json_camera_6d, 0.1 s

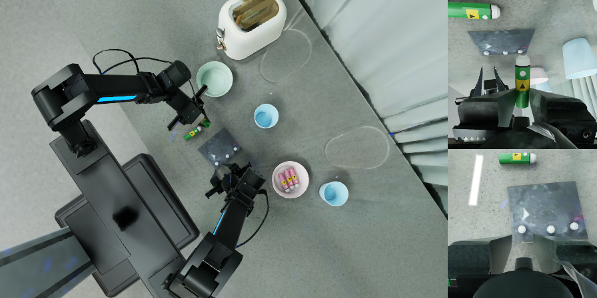R -11 66 1087, -33 -41 85, 82 -57 4, 26. L -58 -82 1013, 66 54 52, 67 -74 -9, 17. Camera 1131, 0 -6 -100
{"right": {"position": [-0.011, 0.066, 1.087], "rotation": [-0.467, -0.710, -0.527, 0.819, -0.571, 0.044], "gripper": 0.026}, "left": {"position": [-0.058, -0.082, 1.013], "rotation": [-0.338, -0.411, 0.847, 0.670, -0.737, -0.091], "gripper": 0.017}}

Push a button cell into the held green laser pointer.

{"right": {"position": [-0.017, 0.059, 1.089], "rotation": [-0.502, -0.743, -0.442, 0.816, -0.577, 0.042], "gripper": 0.026}, "left": {"position": [-0.058, -0.082, 1.013], "rotation": [-0.336, -0.412, 0.847, 0.672, -0.735, -0.091], "gripper": 0.000}}
